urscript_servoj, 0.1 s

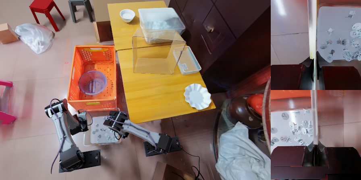R joints 56 183 69 49 30 58, 229 4 -355, 62 3 -78, -11 -99 -12, 4. L joints 19 181 60 50 13 19, 245 285 -357, 36 -12 -92, -5 -99 11, 4. Camera 2 -6 844, 41 -14 -90, -16 -98 8
servoj([0.9778, 3.2014, 1.2124, 0.8602, 0.5240, 1.0075]) # right
rq_move(243) # right
servoj([0.3311, 3.1653, 1.0423, 0.8724, 0.2333, 0.3235]) # left
rq_move(244) # left

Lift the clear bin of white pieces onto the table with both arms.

servoj([0.9858, 3.1790, 1.2125, 0.8371, 0.5540, 0.9813]) # right
rq_move(255) # right
servoj([0.3310, 3.1506, 1.0355, 0.8859, 0.2367, 0.3507]) # left
rq_move(255) # left
